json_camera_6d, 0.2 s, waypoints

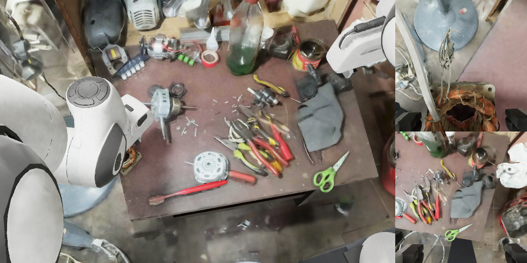R 303 -119 620, 1 42 91, 94 -32 14, 78. L -174 53 833, 0 42 91, 61 -72 33, 78. Camera 819, 0 -42 -91
{"right": {"position": [0.303, -0.119, 0.620], "rotation": [-0.344, -0.850, 0.398, 0.939, -0.316, 0.136], "gripper": 0.078}, "left": {"position": [-0.174, 0.053, 0.833], "rotation": [-0.790, -0.556, 0.260, 0.614, -0.718, 0.329], "gripper": 0.078}}

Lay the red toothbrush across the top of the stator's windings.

{"right": {"position": [0.303, -0.119, 0.620], "rotation": [-0.344, -0.850, 0.398, 0.939, -0.316, 0.136], "gripper": 0.078}, "left": {"position": [-0.169, 0.037, 0.788], "rotation": [-0.828, -0.511, 0.230, 0.561, -0.751, 0.349], "gripper": 0.078}}
